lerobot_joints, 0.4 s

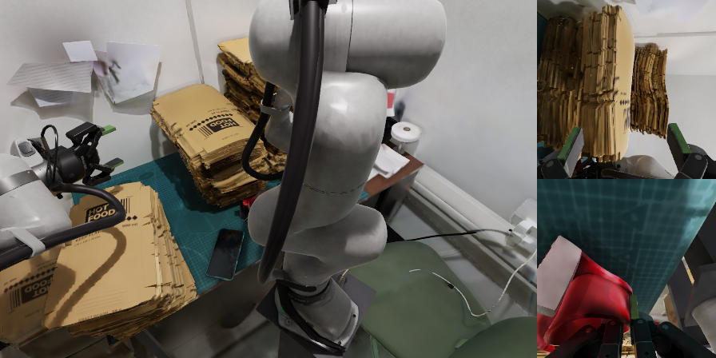R joints -63 -7 6 -167 28 135 22, 174 -471 50, 9 46 -88, -98 21 1, 10. L joints -37 18 3 -112 -111 129 43, 540 -225 318, 15 -97 -20, 4 -20 98, 91. Camera -122 4 795, 42 -55 -72, -79 -61 0
{"right_j1.pos": -62.9, "right_j2.pos": -7.2, "right_j3.pos": 5.8, "right_j4.pos": -166.9, "right_j5.pos": 28.4, "right_j6.pos": 135.1, "right_j7.pos": 22.2, "right_grip.pos": 11, "left_j1.pos": -36.9, "left_j2.pos": 17.8, "left_j3.pos": 3.5, "left_j4.pos": -111.6, "left_j5.pos": -110.6, "left_j6.pos": 129.2, "left_j7.pos": 43.4, "left_grip.pos": 100}

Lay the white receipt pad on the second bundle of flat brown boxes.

{"right_j1.pos": -62.6, "right_j2.pos": -5.9, "right_j3.pos": 6.3, "right_j4.pos": -167.5, "right_j5.pos": 31.2, "right_j6.pos": 136.1, "right_j7.pos": 20.1, "right_grip.pos": 57, "left_j1.pos": -36.9, "left_j2.pos": 17.8, "left_j3.pos": 3.5, "left_j4.pos": -111.6, "left_j5.pos": -110.6, "left_j6.pos": 129.2, "left_j7.pos": 43.4, "left_grip.pos": 100}
